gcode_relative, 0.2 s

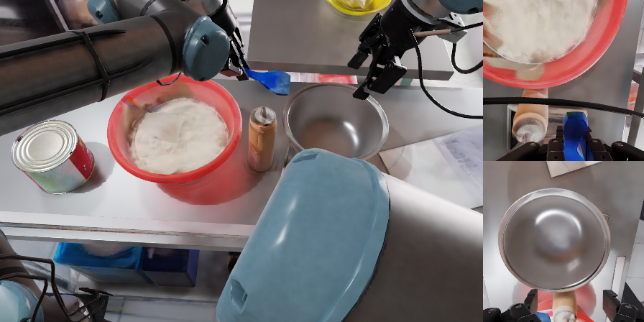R 438 -274 309, 0 34 -94, -100 0 0, 76. L 503 -54 265, 8 -37 -93, 99 -6 11, 22. Camera -46 -83 781, 53 3 -85, 5 -100 -1

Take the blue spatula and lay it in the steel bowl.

T2 G91 G1 X-17.8 Y-44.1 Z0.1 A-1.6 B2.8 C1.5 S0.1
